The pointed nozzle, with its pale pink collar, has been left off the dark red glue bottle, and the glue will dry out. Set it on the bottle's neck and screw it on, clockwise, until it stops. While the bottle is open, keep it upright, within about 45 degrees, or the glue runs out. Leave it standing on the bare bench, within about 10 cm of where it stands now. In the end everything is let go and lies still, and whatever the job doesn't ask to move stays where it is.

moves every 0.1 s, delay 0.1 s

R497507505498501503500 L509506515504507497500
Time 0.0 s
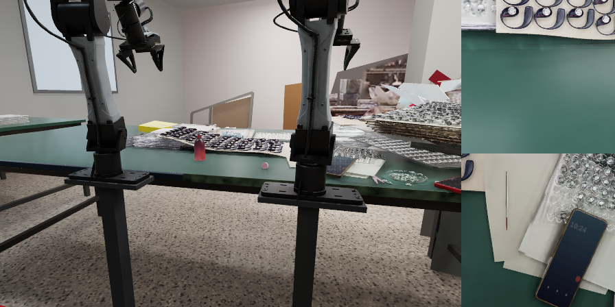C513 R572487449510590543597501476098 L431485484514587546597498475098

R493514510496502505500 L519513530507515493500
R486529518491502509493 L530530546511525489495
R479541523488502512493 L537540557514532485495
R473549524485503512486 L539551554516535483494
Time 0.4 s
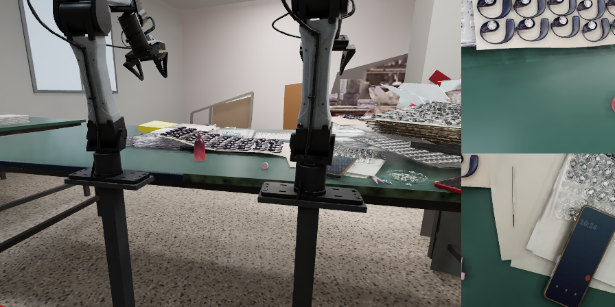C513 R569492452505593538597504476094 L435493490525586545592493462095

R469551522483503512489 L539552549519536481500
R466550518483503510486 L537551535523536480494
R465551513482504509491 L534547526525535478495
R463552507481504508488 L532543513528534477494
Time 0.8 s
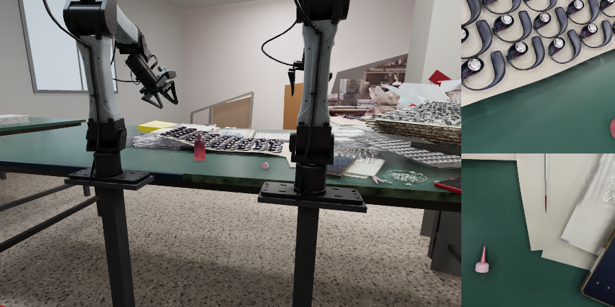C513 R558511460494598517596511475073 L445520500555575536572480433087

R462551503480505507492 L530540504530533476500
R461551497479505505488 L528534489532531476494
R460551493478505504492 L525528480534529475500
R460551486478504502488 L522521467533526474494
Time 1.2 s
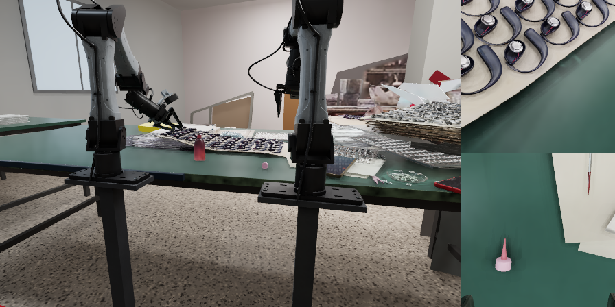C513 R546528461489599496595509472058 L453540495578555530547480414080

R461550482477503501492 L520517459532523474500
R465544478479502499490 L516510454528519476495
R470538477481502498494 L513504454524515477500
R479527479485502498494 L509496465520510482500
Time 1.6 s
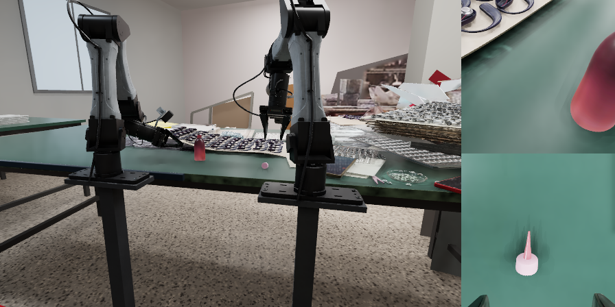C513 R534544457490597476596503471045 L458550480592533523528489405074

R485518481487502498500 L507493473515507485500
R492509486491502499500 L504490487512505489500
R496504488493502500500 L502490495508503492500
R498502489494502500500 L501491498505502494500
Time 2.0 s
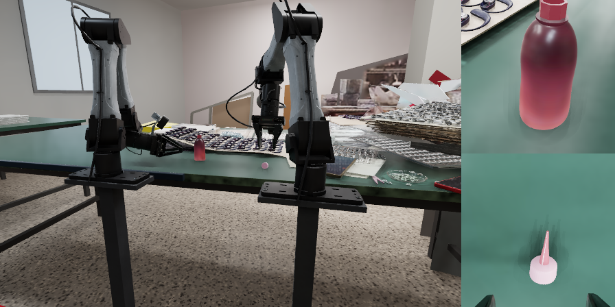C513 R531548455492595471596500470042 L459550474595523521523497403074

R498501489494501500500 L501492497503502494500
R499501489494501500500 L501493496501502495500
R499501488494501500500 L501493496501502495500
R499501489494500500500 L501495497500501496500
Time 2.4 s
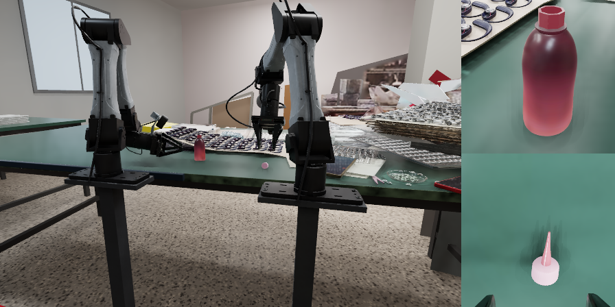C513 R531548455491595471595500470042 L459549474596520521522500402074

R499501490495500500500 L501496498499501497500
R499500493496500500500 L500498498
R499499496 L500500499
R500499498
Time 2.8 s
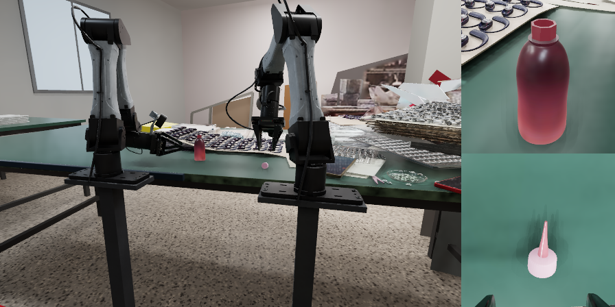C513 R531549452491594466595498469042 L459548473596517520521498402074

hold
hold
hold
hold
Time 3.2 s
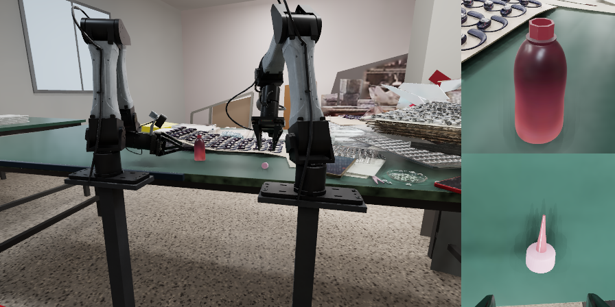C513 R531549452491593466595498469042 L459548473596517520521498402074

hold
hold
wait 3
R499505502502502500500 L506500506503502498500
R498510502503504500500 L511500512505504497500
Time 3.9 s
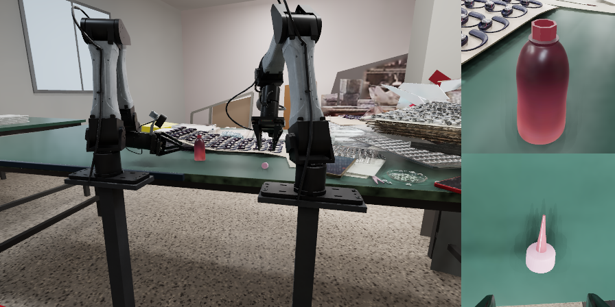C513 R531549452491593466595498469042 L459548473596517520521498402074

R497519498503506500500 L523500514506509494493
R497526494503507500500 L533497514506514492493
R496527492503505501495 L536497510505514492490
R495525494503503501495 L534496506504513492493
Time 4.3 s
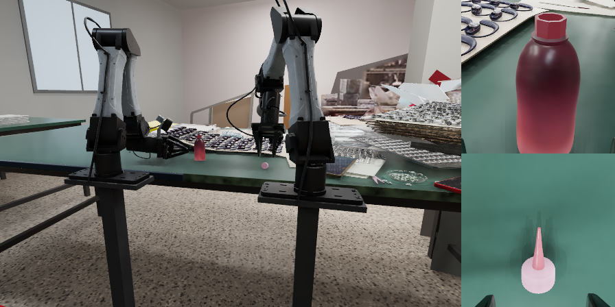C513 R531556448490593464593496464040 L468552476599512509509498400064

R495518498504502501500 L526496500503509494494
R496513500503501500500 L519496498502506496500
R497508501503501500500 L511492500504503498500
R498505502 L506492500503501498500
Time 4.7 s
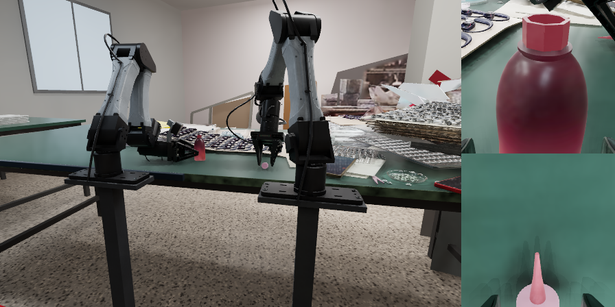C513 R530560446489593465593497464038 L474554475600508501502496400059

R499503501502501500493 L503494500503500499493
R499502500501501500493 L502496499502500499493
R500502500501500500486 L502496498501501500486
R500502499501500500486 L502498497501501500486
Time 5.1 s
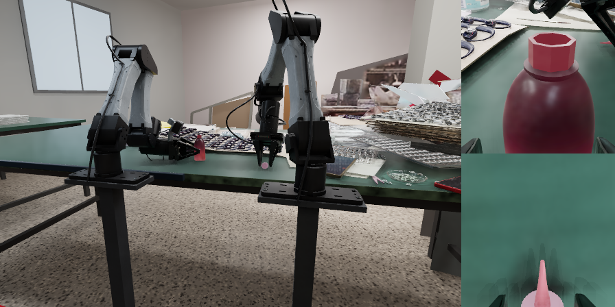C513 R529561447489593466593497463026 L475552476600507501502498400047

R500502500501500500486 L502498497500501500486
R500501500501500500489 L501498498501500500486
R500500500501500500489 L501497500501500500486
R500500500501500500493 L500498501502500500486
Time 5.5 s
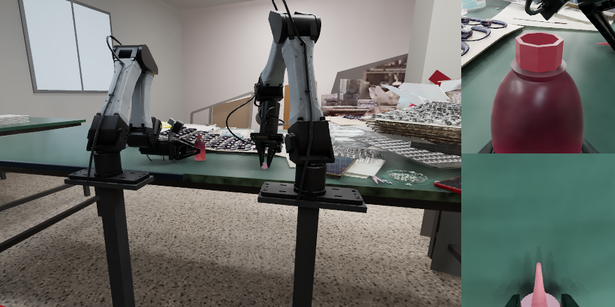C513 R529561447489593466593497463019 L475553475600507501501497400032

R500500500501500500493 L500498502502500500486
R500500500501500500493 L500498502502500500486
L500498502501500500493
L500498502501500500493
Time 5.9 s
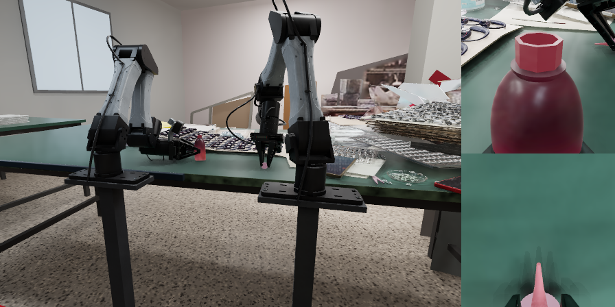C513 R529561447489594466593497463019 L475552475600507500501497400031

R500495501501499500490 L500499502501500500493
R501490502502498500490
R499481511513493500490
R498471519523487500490
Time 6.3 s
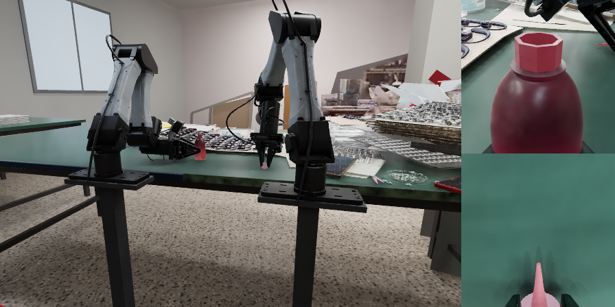C513 R529560447489594467593498463019 L476552475600507500501498400031

R493460525537479500490
R489455528547474500490
R483456530553472499490
R478456535556472500490
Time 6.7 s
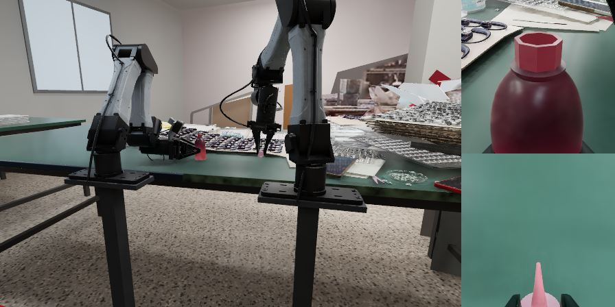C513 R525550450490599497598509482019 L476552475600507500501498400031

R473456541559474501490
R470454545561476503490
R467451544563479505490
R466446544564482507490
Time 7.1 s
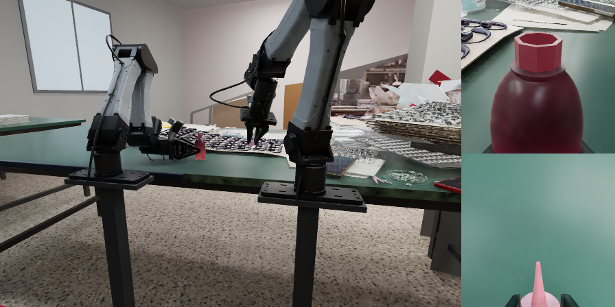C513 R517542453482589542598513514019 L476552475600507500501498400031

R465444542562486509490
R465441540559489511490
R466443537553492512490
R467445535549494513490
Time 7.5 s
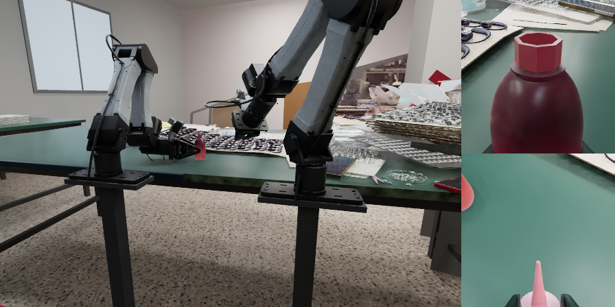C513 R506537458464557574592507539019 L476552475600507500501498400031

R468454533541496512490
R469460530535498511490
R468463529529499510490
R469466527524501509490
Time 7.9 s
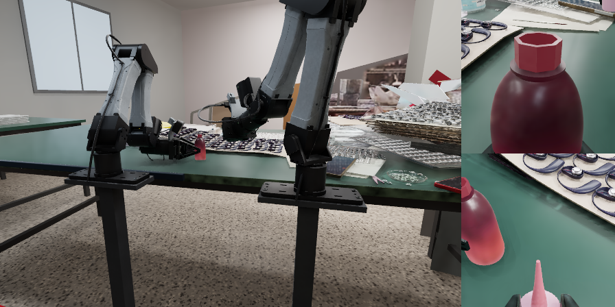C513 R496539463456539581589503546019 L476552475600507500501498400031

R468467528520502508490
R466464532518503507490
R465464533517503507490
R466469531514503506490
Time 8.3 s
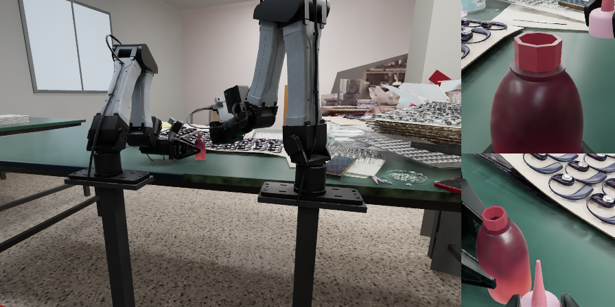C513 R487539468454533583588501548019 L476552475600507500501498400031

R470476526511503505490
R473479524510503505490
R480479520509503505490
R484476520509503506490 L501499495
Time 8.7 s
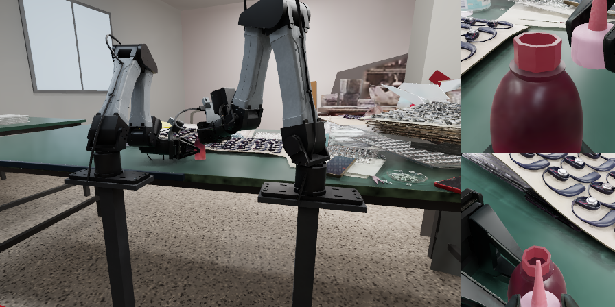C513 R476541472453532582587499550019 L475552477600507502502499400031

R490469519510504507490 L501499494
R492467518511504508490 L501500494
R493466517511503508490 L501500494
R493466517511503508490 L501500495
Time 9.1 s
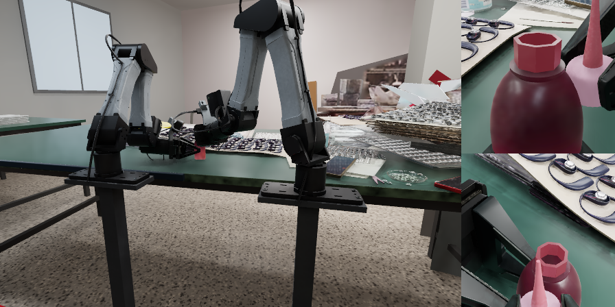C513 R476542473454533582587499549019 L475552477600507502502499400031

R493466517511503508490 L501500495
R493466517511503508490 L501500495
R493466516511503508490 L501499495
R493466515511502508490 L501499495
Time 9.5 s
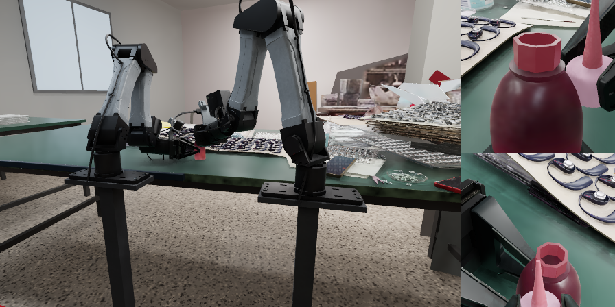C513 R476542473454533583587498549019 L475552477600508503503499400031

R493466515511502508490 L501499495
R497477508511502508490 L501499495
R500487501511502508490 L501499495
R503485497511502508490 L501499495
R505482492509502507490 L501498495
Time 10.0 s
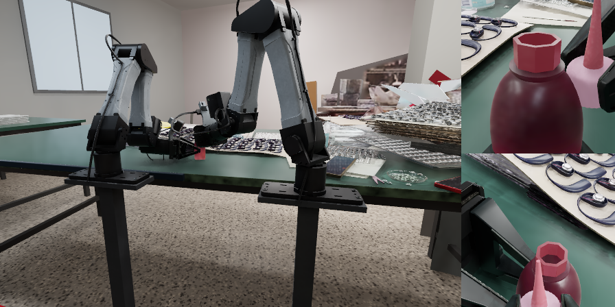C513 R476542472454529584588499548019 L475553477600508503503498400031

R505474495507502506490 L502498496
R504468499506502505490
R503464503506502504490 L499499502
R501461506506502505490 L499501504
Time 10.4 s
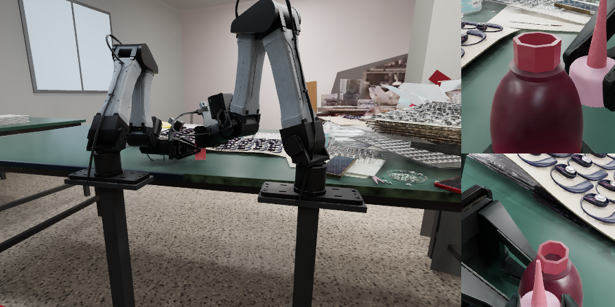C513 R476541469454529584587499549019 L476551474600506499499498400031

R499460510507502506490 L499502505500497501490
R496460514508502507490 L499503505499497501490
R493462519509502507490 L499503505499497501490
R492464522509502508490 L499504504499497501490
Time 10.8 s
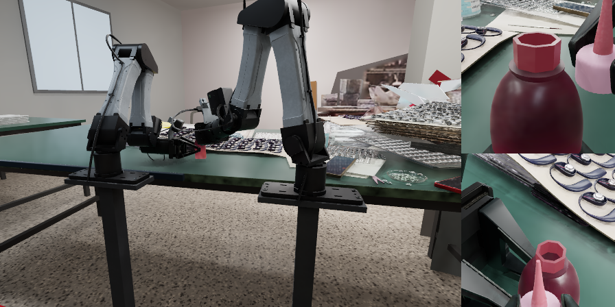C513 R476540469454532583587498549019 L476551475600505499499499400031

R493466523510502508490 L499505503499497501490
R493468524511502509490 L499505502498498501490
R493470523511502509490 L499505500497499501490
R493470521512501510490 L500503498
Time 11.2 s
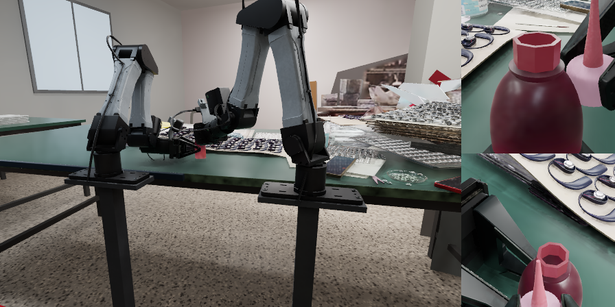C513 R476541472455534583588498548019 L475552477600507502502499400031

R494468518512501510490 L501501496
R494466516512501510490 L501500495
R494465515511501509490 L501499494500503499490
R495464515511501509490 L501498494500503499490
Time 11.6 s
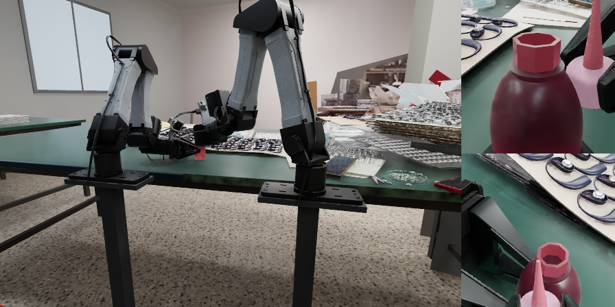C513 R476542473455534583588498548019 L475552477600508504504498400031

R494464515511501509490 L501498494500503499490
R494464515511501509490 L501497494500503499490
R494464515511501509490 L501497494500503499490
R494464515511501509490 L501497494500503499490
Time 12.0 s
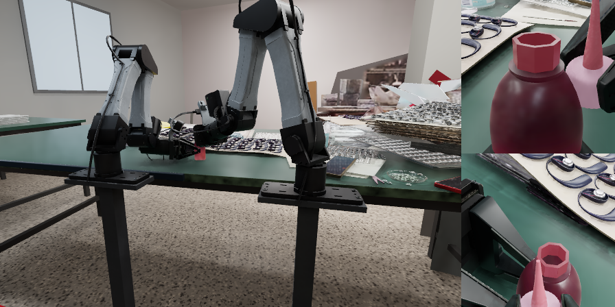C513 R476542473455534583588498548019 L475553477600508504504498400031

R494463515512501509490 L501497494500503499490
R494464515512501509490 L501497494
R498475506511501509490 L501497494
R503487498511501509490 L501497494
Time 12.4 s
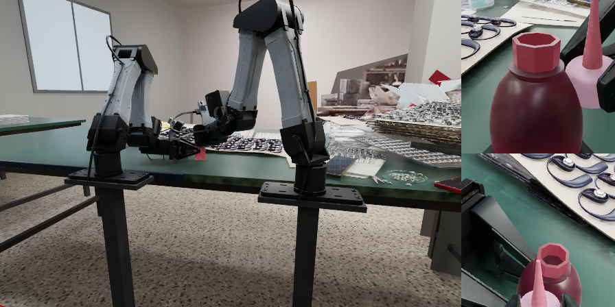C513 R476542473455534583588498548019 L475553477600508503503499400031

R506484491511501509490 L501497494
R509481487510502508490 L501497495
R509472491507502506490 L501497499
R509463496506503505490 L500498504
